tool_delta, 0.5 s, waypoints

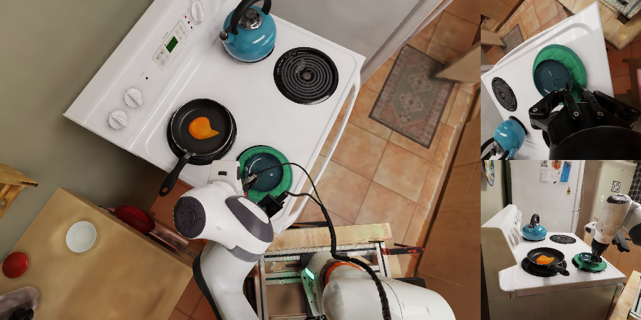R 28 690 77, 32 91 25, -69 40 -60, 24. Camera 749, 1 97 22, 100 -1 0

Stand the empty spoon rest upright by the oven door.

R497499519502498500501
